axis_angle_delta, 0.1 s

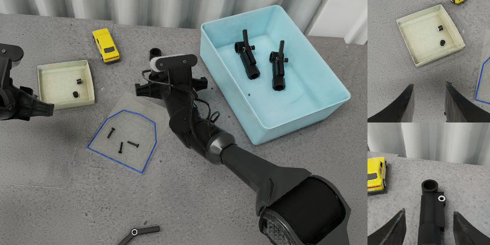R 501 -40 82, 89 19 -41, 20 -98 -3, 45. L 361 222 164, 59 -10 -80, -17 -99 0, 27. Camera 0 -3 714, 50 -10 -86, -2 -99 11

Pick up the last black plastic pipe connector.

right position: -0.2 0.2 -3.0; rotation: -0.73 0.67 0.13 3.3; gripper: 4.6
left position: 0.0 0.0 0.0
